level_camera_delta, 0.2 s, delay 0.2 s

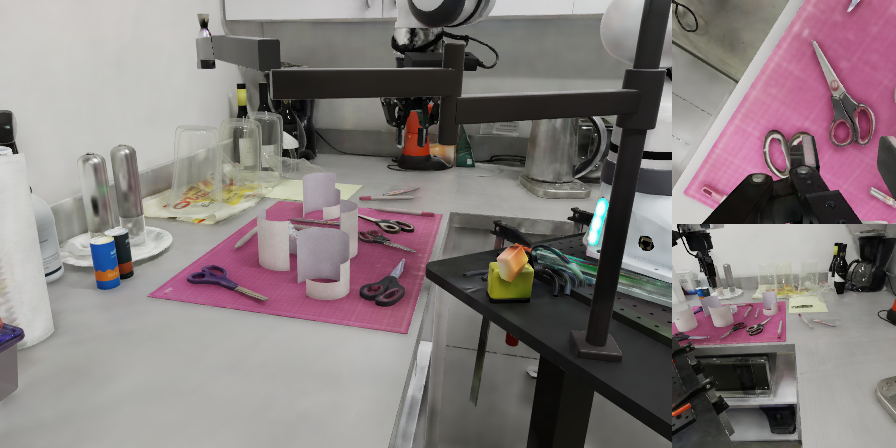R 150 184 1033, -1 100 2, -96 0 -29, 39. Camera 413, 0 33 95, 100 0 0

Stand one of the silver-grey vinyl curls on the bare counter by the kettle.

R397585474498517499501
